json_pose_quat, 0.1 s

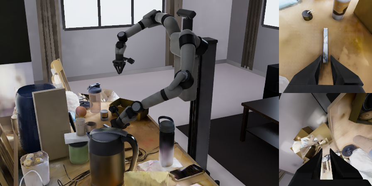R 306 -384 212, 0 1 -100, 66 75 1, 21. L 485 99 16, 23 -64 -74, -94 -35 1, 28. Camera 913 1703 845, -32 -88 -34, -94 34 0
{"right": {"position": [0.306, -0.384, 0.212], "rotation": [0.000, 0.352, 0.936, 0.005], "gripper": 0.021}, "left": {"position": [0.485, 0.099, 0.016], "rotation": [0.209, 0.765, -0.532, 0.296], "gripper": 0.028}}

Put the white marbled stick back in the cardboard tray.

{"right": {"position": [0.305, -0.384, 0.212], "rotation": [-0.001, 0.352, 0.936, 0.005]}, "left": {"position": [0.487, 0.095, 0.024], "rotation": [0.187, 0.779, -0.536, 0.267]}}
